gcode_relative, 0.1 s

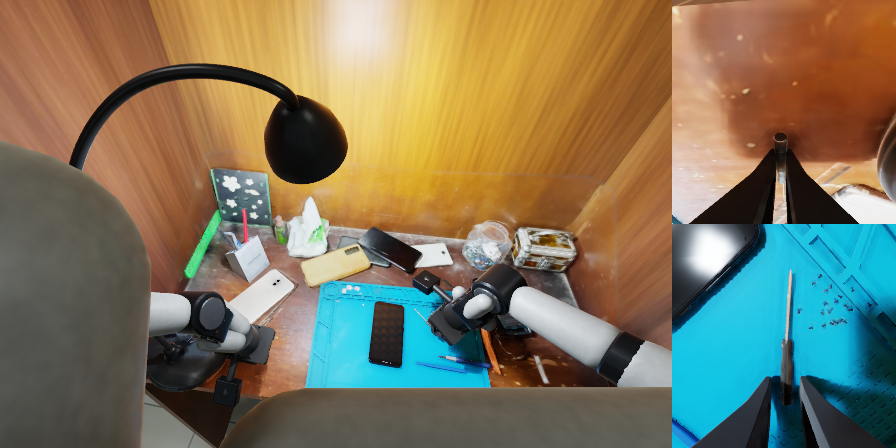R 406 -169 20, 19 16 -97, 63 -78 -1, 18. L 361 226 13, 21 -4 -98, 20 98 0, 6. Base. Camera 64 60 705, 70 0 -72, 0 -100 0

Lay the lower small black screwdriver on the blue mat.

T1 G91 G1 X0.0 Y0.0 Z0.0 A0.0 B0.0 C0.0 S19.0
T2 G91 G1 X0.2 Y-0.6 Z0.3 A0.0 B0.0 C0.0 S2.0
